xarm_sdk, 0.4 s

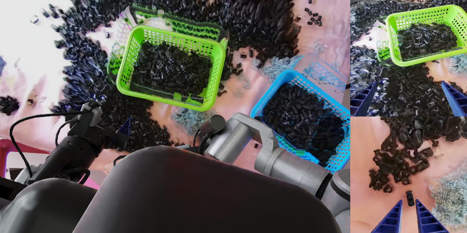R 220 -54 25, -11 19 -98, 88 48 0, 23. L 235 219 157, 79 -12 -60, -15 -99 0, 103. Camera 139 9 1035, 15 5 -99, 29 -96 0
right.set_servo_cartesian([219.6, -54.0, 24.6, -179.8, -12.6, 118.6])
right.set_gripper_position(189)
left.set_servo_cartesian([235.2, 218.9, 157.1, 179.9, -53.4, -8.7])
left.set_gripper_position(850)

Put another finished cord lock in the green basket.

right.set_servo_cartesian([220.5, -52.9, 14.1, -179.9, -12.3, 118.9])
right.set_gripper_position(0)
